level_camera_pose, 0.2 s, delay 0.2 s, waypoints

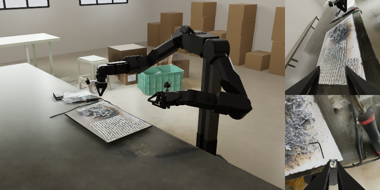R -283 711 1966, -8 99 -8, -33 5 94, 12. L 52 622 1601, -86 28 44, 50 64 58, 46. Camera 803, 0 34 94, 100 0 0
R429678741492599492467505594012 L513656650414528544550564558046

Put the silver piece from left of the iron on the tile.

R437677732486598490454503589008 L513655650414528544550564558046
